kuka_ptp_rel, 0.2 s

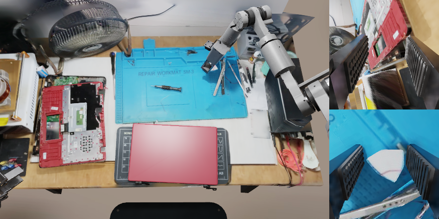R joints -26 86 75 -33 39 80 -31, 645 -153 18, 12 14 -98, 77 -64 0, 44. L joints 142 59 -92 -112 -151 25 -150, 223 462 91, 67 -57 -48, -37 30 -88, 38. Camera 15 18 1130, 38 0 -93, 0 -100 0

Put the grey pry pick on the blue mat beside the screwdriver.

R: PTP_REL {A1 0.12, A2 0.00, A3 0.03, A4 0.20, A5 0.01, A6 -0.11, A7 -0.05}
R: GRIP(36.2)
L: GRIP(39.8)
